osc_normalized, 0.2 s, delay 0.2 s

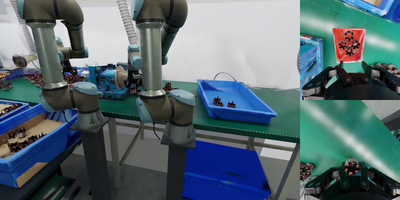R 370 123 86, 16 12 -98, -61 79 0, 49. L 364 629 142, 36 10 -93, -25 97 0, 69. Camera -747 -286 519, 89 22 -40, 24 -97 0

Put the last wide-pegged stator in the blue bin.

[0.018, -0.115, 0.016, 0.000, 0.000, 0.000, 0.15, 0.000, 0.000, 0.000, 0.000, 0.000, 0.000, -0.59]
